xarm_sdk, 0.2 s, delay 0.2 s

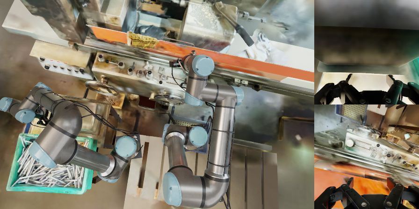R 375 -132 415, 50 1 -87, 0 100 1, 88. L 262 668 17, -9 -41 -91, -97 23 0, 88. Camera -51 117 1288, 24 -10 -97, -13 -99 7
right.set_servo_cartesian([374.7, -131.8, 414.6, 179.3, 29.8, 179.6])
right.set_gripper_position(850)
left.set_servo_cartesian([261.7, 668.1, 16.7, -179.9, -25.0, -103.2])
left.set_gripper_position(850)

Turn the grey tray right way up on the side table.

left.set_servo_cartesian([247.1, 638.1, 18.0, -179.8, -24.9, -103.3])
